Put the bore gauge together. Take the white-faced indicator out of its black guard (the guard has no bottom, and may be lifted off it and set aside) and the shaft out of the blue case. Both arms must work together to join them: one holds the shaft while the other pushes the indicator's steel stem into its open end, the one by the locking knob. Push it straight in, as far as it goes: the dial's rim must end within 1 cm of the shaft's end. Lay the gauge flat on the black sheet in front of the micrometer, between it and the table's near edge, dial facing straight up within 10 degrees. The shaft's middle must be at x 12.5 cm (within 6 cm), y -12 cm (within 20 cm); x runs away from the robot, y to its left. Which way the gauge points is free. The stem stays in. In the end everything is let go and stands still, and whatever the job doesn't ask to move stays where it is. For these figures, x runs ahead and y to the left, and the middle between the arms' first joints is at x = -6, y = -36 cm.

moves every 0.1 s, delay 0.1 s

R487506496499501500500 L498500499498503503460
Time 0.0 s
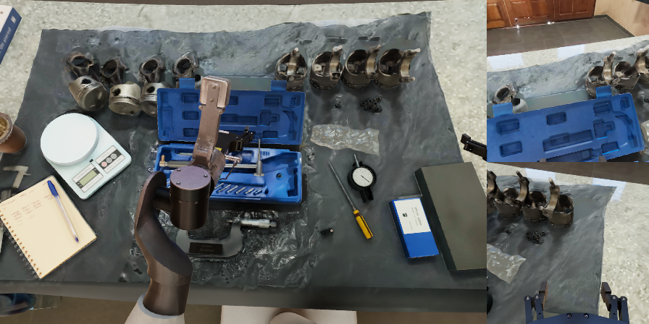C569 R619649328481557580597499523071e628636199 L487654334519560578597498478071e454644213

R473511493497501500500 L497501498496507506460
R463515490496500500500 L496500498495508507460
R475509494 L497500499496505505475
R474509493498500500500 L497500499497505504487e474487512
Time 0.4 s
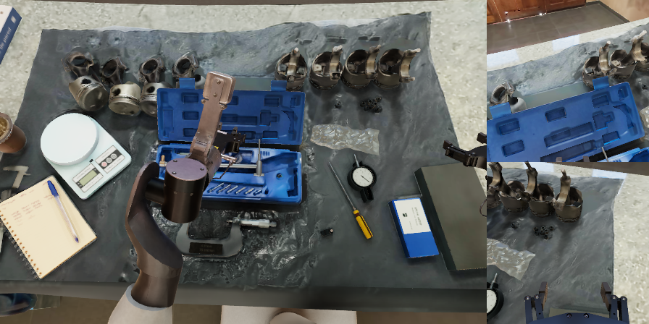C569 R611653325483560578598499522071e624638198 L486654333521565573595503470024e448641217

R471512492497501500500 L497502498496507506500e460477515
R463514490496500501500e485507498 L492501499495508509500
R475509493e493503498 L494500500497506506500
R474509493498500500500 L493500500497505506500
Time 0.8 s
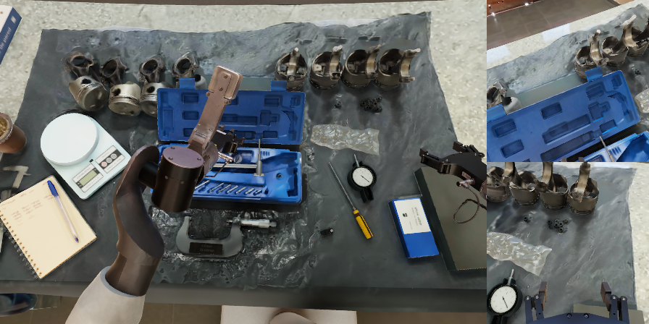C569 R600658323484563576598500521071e618641197 L485655332523571567592508461015e435633223

R470512492497501499500 L497502498496507506500
R462514490496500500500 L493500499496508508500
R474508494 L496501499496505505500e478473514
R475508494498500501500 L494500499497505506500e481474514
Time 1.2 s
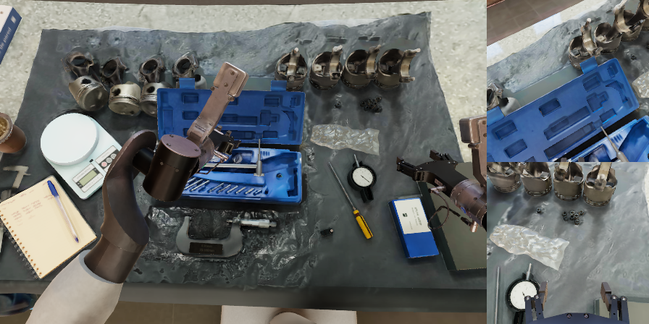C569 R589663320486566574598499519071e611643197 L484655331523577560587512452015e426624229

R472511492497502500500 L494501499496507507500
R463514490496501501500 L494501499495508507500
R473509493e491502499 L495500500497505505500
R475510493498500500500e492501500 L495500499497505505500
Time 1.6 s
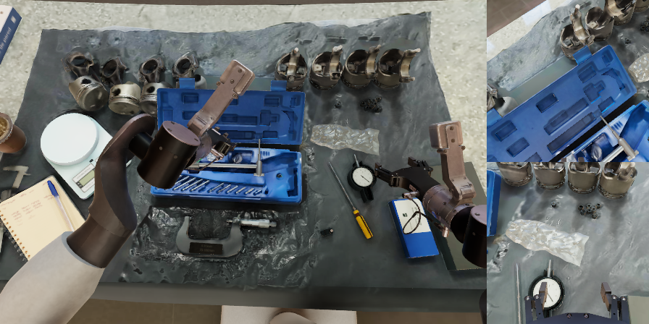C569 R577667317487569571598501518071e602645197 L481655331521582554580517443015e419613235

R472513492497501498500 L497501497495507506500e488470516
R464514490496500500500 L494500498495508507500e489467518
R474511492497500501500 L494498501497505506500
R488506496 L493499500496507507500
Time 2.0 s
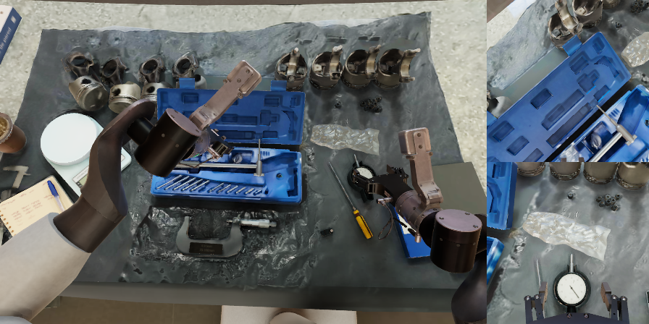C569 R566671314489572569599500516071e598646196 L480656329519587546573519434015e415602241

R497502499e507500503 L493501497493511510500
Re511500504 L490500498493512512500
L489497500493512512500
L490497500493512511500
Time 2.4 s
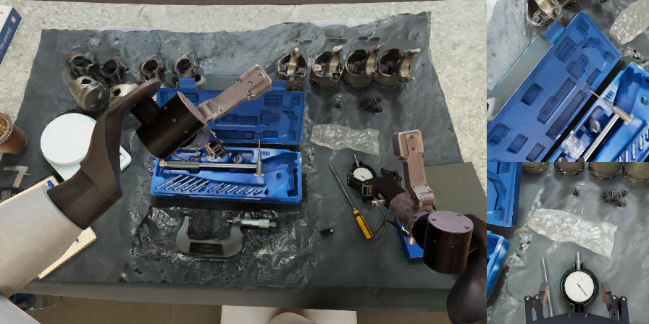C569 R566672314489572568599500516071e598646197 L478658327513594533557519420015e415591249

L491498500493512511500
L493499498492512511500
Re511499504 L493499498492513511500
Re512499504 L493499499493513511500
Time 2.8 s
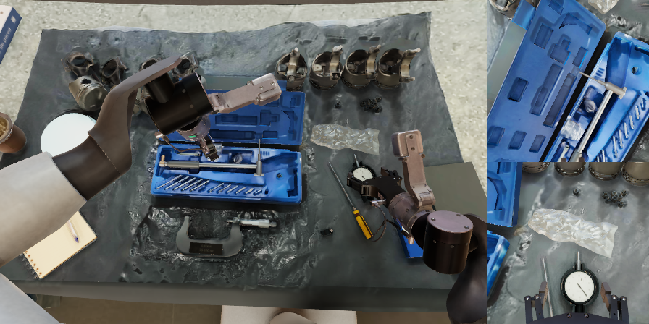C569 R565672313488572568599501516071e599646197 L475658325503598520539517409015e418581257

R502500501 L492499498493513511500
L493500498492513511500
L492500498492512511500
L492500498493512511500
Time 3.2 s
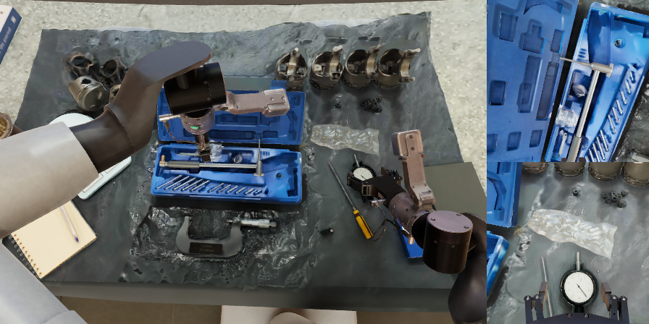C569 R566672314488572568599500516071e602646198 L472658324490599509519511402015e424572264

Re512499504 L493500498493512510500e519474516
Re513498505 L496500499495508506500e515477512
L493498501496508508500
L492499499494510510500
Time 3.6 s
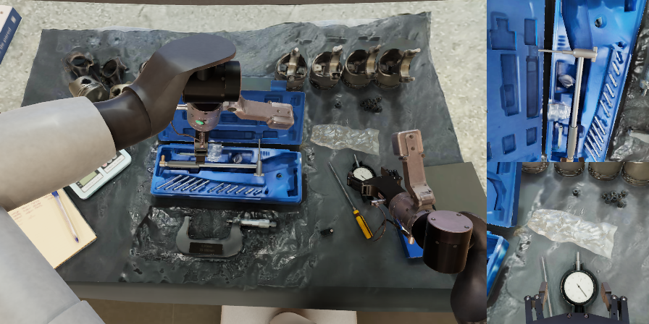C569 R566672314489572569599500516071e604645199 L469658322480598503504504400015e430564269

L495500499496507507500
L498500501499503502500e508489504
Re508499503 Le504491501
Re507499503 L498498502
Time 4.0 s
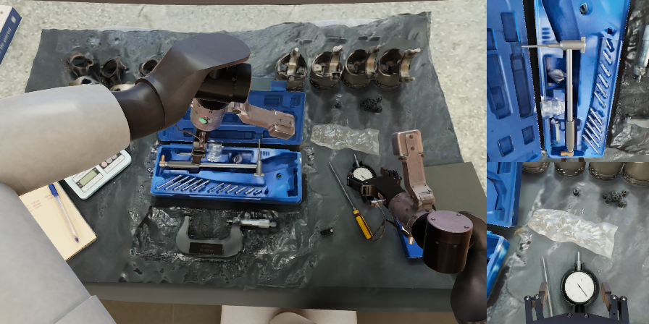C569 R566672314488572568599501516071e604645199 L469658322475597500497500400015e434561272

hold
hold
hold
hold
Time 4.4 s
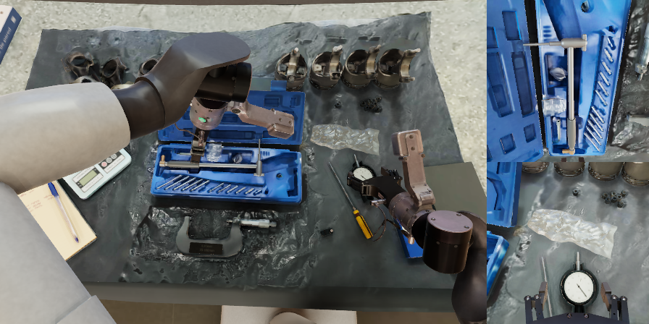C569 R566672314489572568599500516071e605645199 L468658322474597501497500400015e434560272

hold
hold
hold
R502506503 L510512498505500495500
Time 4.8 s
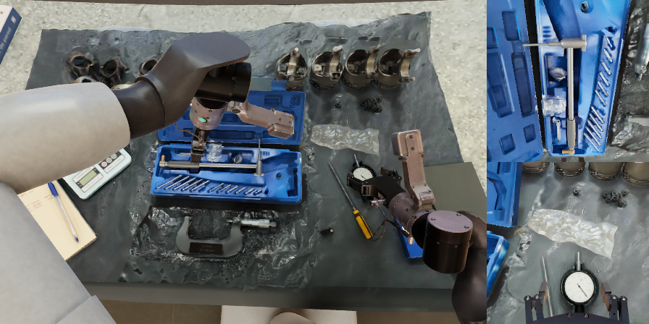C569 R566672314489572568599500516071e606645200 L468658322474597501497500400015e434561271

R503512506 L520523496510501490500
R503511504 L517521491506501491500
R503510504 L517521491506501491500
R503512506500501500500 L522525494510502489500
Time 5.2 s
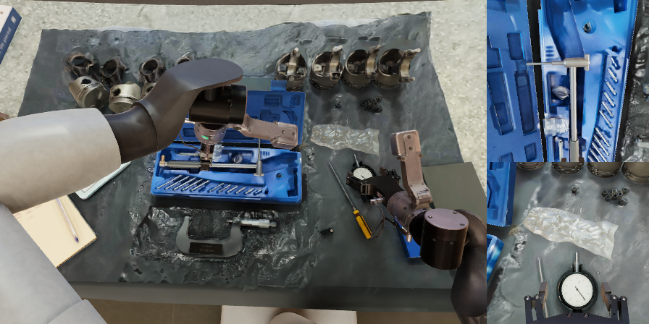C569 R567676316488572569599500516071e608645201 L475666322487598514497514401015e428568268

R503511505e511498507 L517522490506501491500
R501509503e512497507 L512521493503500493500
R502507503 L510522500504501494500
R501507501 L509523498503501496500
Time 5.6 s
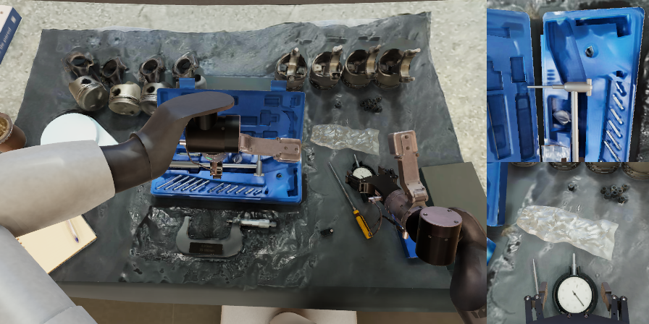C569 R568680317489572569599500515071e611644202 L481675321498597523497523403015e424575265

R500505501 L505515497
R500504500 L503512500
R500504500 L502511503
R500504500e508498503 L501510502
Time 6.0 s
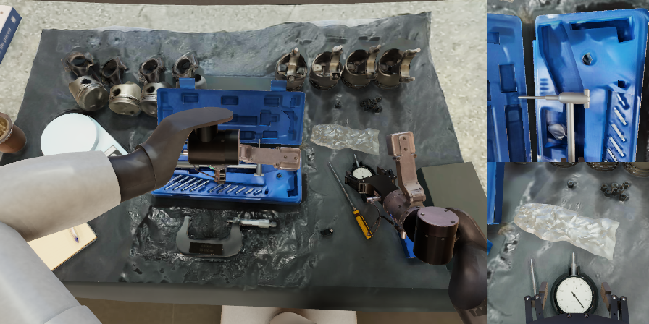C569 R568682318489572569599500515071e612644203 L482681321500597524497524403015e425579265

R500503500e508498504 L501506501
R501503500 L501505502
R500505500 L501507502
R500506499 L501506502
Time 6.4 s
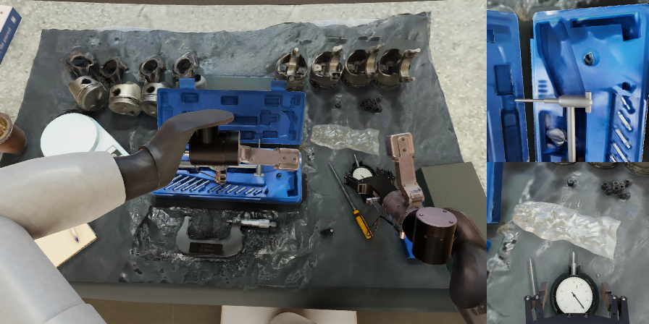C569 R568683318489572569599500515071e614643203 L482683321500597524497524403015e425581266

R500506499 L501503500
R499507500 L501503500
R499505499500500500479 L501503500501500499487
R500502499500500500479 L501503499501500499487
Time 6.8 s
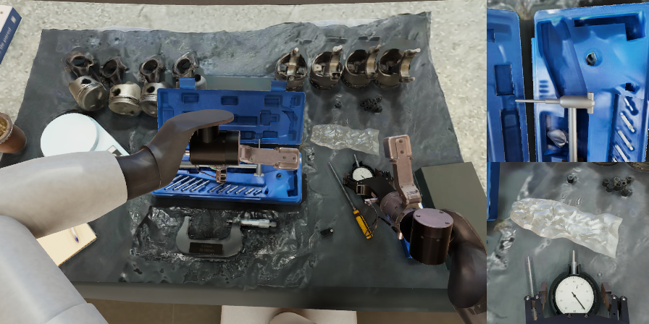C569 R568685318489572569599500515064e614643203 L482684322500597525498525403010e426581266

R500500499500500500486 L501502497499501500491
R500500499500500500486 L501502498499501500491
R500500499500500500486 L501503498499501500491
L501503497
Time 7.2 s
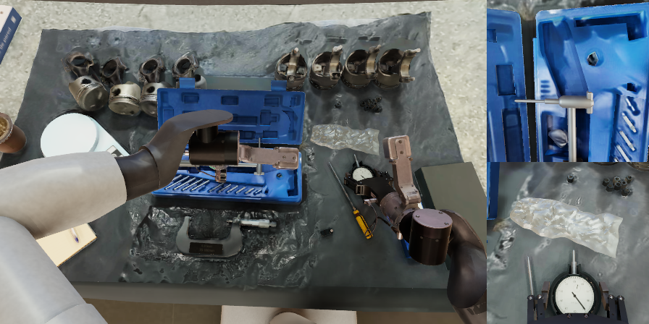C569 R568685318490572569599500515065e614643203 L482684322500597525498525403010e425581266

L501502497
L501502497
L501503498
L501503498
L501503497
L501502497
L501502497
L501503498
L501503498
L501502497
L501502497
L501503498
R500492500 L501493498
R500484500 L501483497
R500472502 L501472499501505500491
R499465502 L500467503501510500491
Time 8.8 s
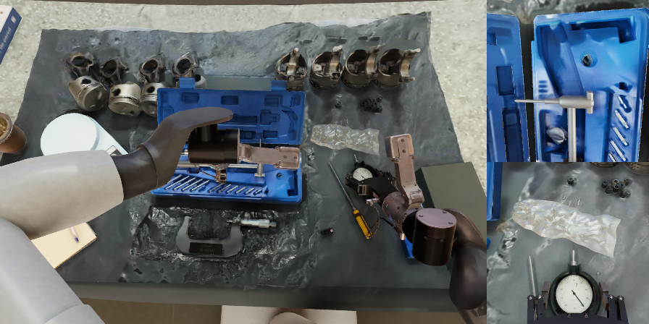C569 R568682317490572568599500515065e614643204 L482680321501597523496523403010e425579265

R510472513 L501474502501513500491
R521483522e517495521 L500481503502514500491
R528489525e524492523 L500487500500513500491
R530493526 L501489500500512500491
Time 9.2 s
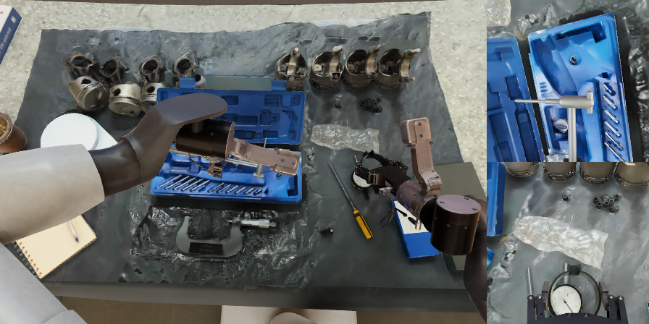C569 R574673323489572568599501515065e616642209 L483670321506597523476523406010e422572262

R529496527 L501491501501513500491
R531498527 L501492500501513500491
R531498527e524486521 L501493499500513500491
R531498527e525484521 L502493499500513500491
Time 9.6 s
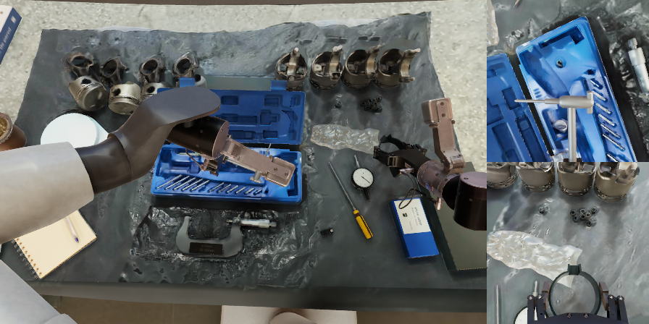C569 R585672332489572568599501515065e624638216 L484668320511597521458524412010e421570261

R531498526 L501493501501513500491
R527505525 L501493501501514500491
R526513524 L501493500501516500491
R519512516 L500495501501512500491e497503496
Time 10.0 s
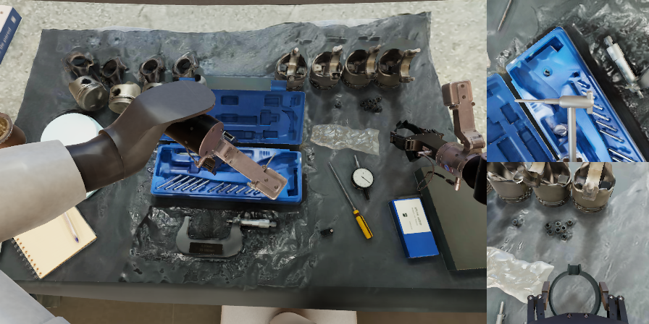C569 R596675342489572569599501515065e631634222 L485666320516597519440524424010e420569259

R510517507 L500495501501511501491e497503497
R502522503e503497503 L502495500500513500491
R500523500e502498502 L502495500500512500491
R501517500 L501493502501514500491
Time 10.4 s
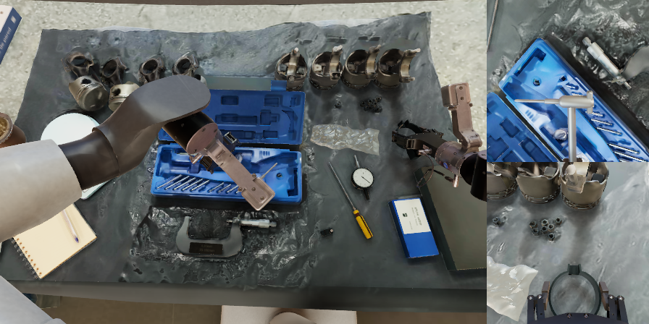C569 R599682344489572569599500515065e633632223 L485664319518597515428524435010e420569259

R500513501 L502493500501517500491
R500508500 L501495501501510500491
R498503500500500500514 L501495501501511500491
R499501501500500500507 L502494500501517500491
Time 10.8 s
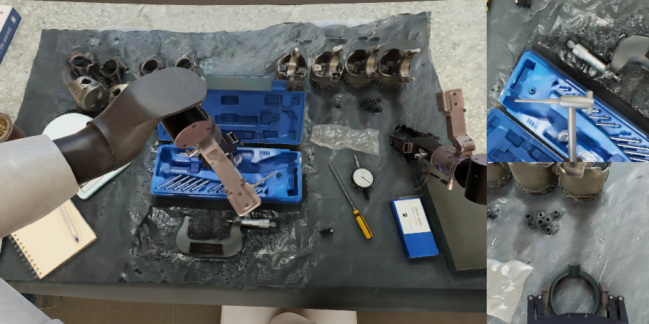C569 R599685344490572569599500515065e633632224 L486663318521597512418524449010e420568259

R499501501500500500506 L503493501501519500491
L503493501501519500491
L503493500501519500491
L504493500500519500491
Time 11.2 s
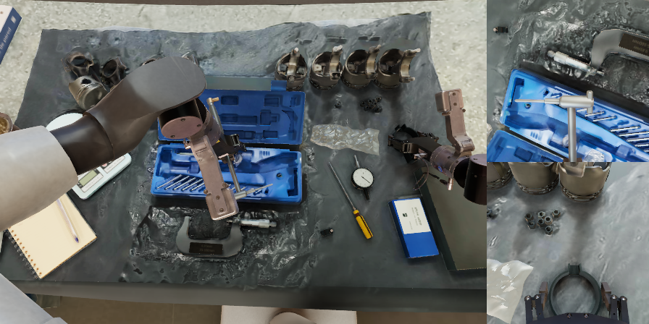C569 R599686344490572569599500515070e632632224 L487660317523597505406524477010e421567260

L504493501500520500491
L504492502501520500491e503504505
L503494502501511499491e500505502
L503497502
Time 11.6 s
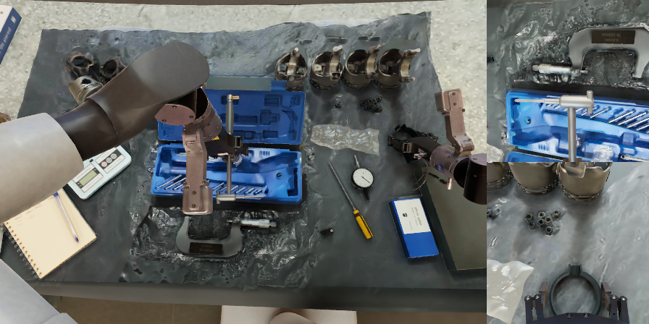C569 R599686344490572569599500515070e632632224 L488658316524597499403524501010e422567262

L501499502
L501499502
L501498501
L501498501
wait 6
R500489496
R501478491
R498466480
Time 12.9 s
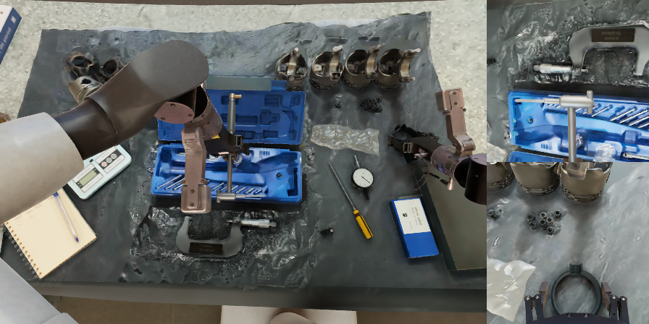C569 R599682342490572569599500515070e633632222 L488658317525597499403525501010e422567262

R494462470
R482476470
R474492475
R468500476
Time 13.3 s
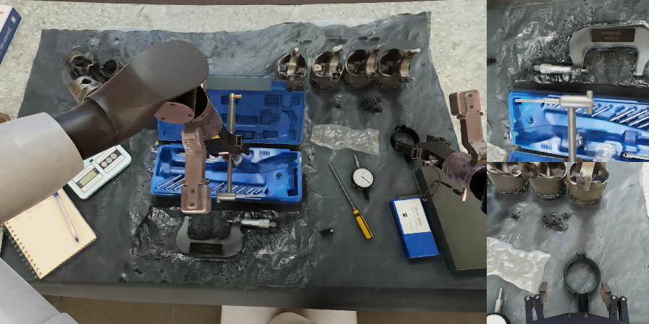C569 R593672332491572569599499514070e633633216 L488658317525597499403525501010e422567262

R478500484e498502495
R477501484e499501496
R475499482
R468500479
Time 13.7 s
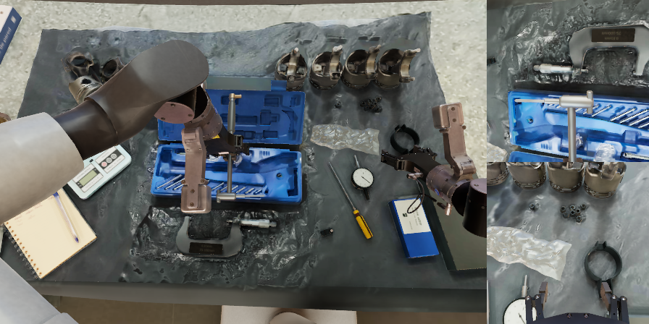C569 R585672326491572569599499514070e631635213 L488658317525597499403525501010e422567262

R477501485
R482501487
R484500488e499501499
R483500488e500500500
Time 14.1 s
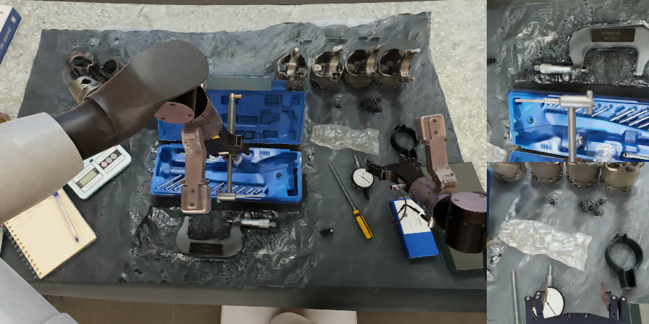C569 R575672320490572569599500514070e627638211 L488658317525597499403525501010e422567262

R487499491
R489498493
R491499494
R493500495
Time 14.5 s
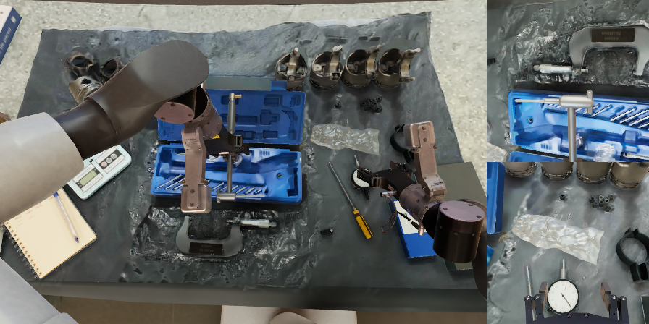C569 R571672317490572569599500515070e626638210 L488658317525597499403525501010e422567262

R493500495e503498502
R493500494e504498503
R494499495
R495499497
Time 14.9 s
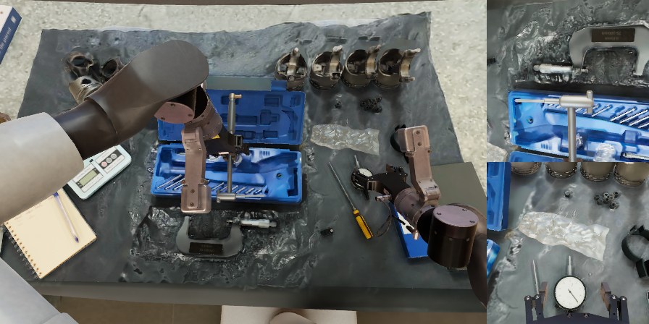C569 R569672316490572569599500515070e626638211 L488658317525597499403525501010e422567262

R497499499
hold
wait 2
R500510502
R499519504
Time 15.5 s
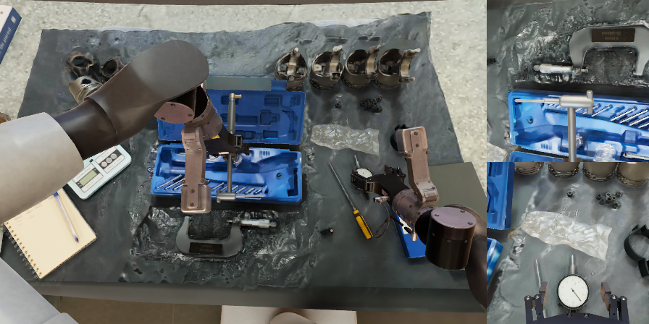C569 R568672316490572569599500515070e626638211 L488658317525597499403525501010e422567262

R501523504
R501515503
R501512502
R500511501
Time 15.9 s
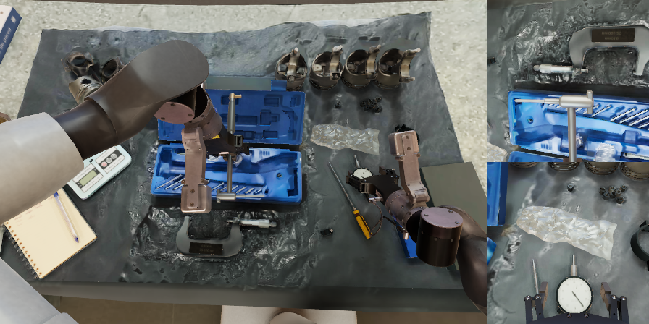C569 R568679317490572569599500515070e626638211 L488658317525597499403525501010e422567262

R501511500
R501509500
R501509500
R501509500
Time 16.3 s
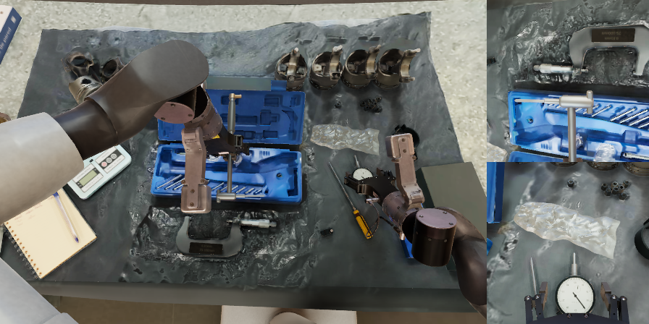C569 R568682317490572569599500515070e626638211 L488658317525597499403525501010e422567262

R501509500
R501508500
R501505499499500500460
R501502499500500500460
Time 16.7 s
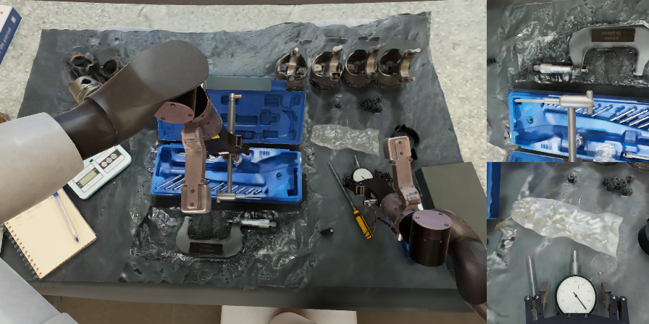C569 R568685317490572569599500515065e626638211 L488658317525597499403525501010e422567262

R501501500500500500471
R501501500500500500477
R501501500500500500477
R501501500499500500477
hold
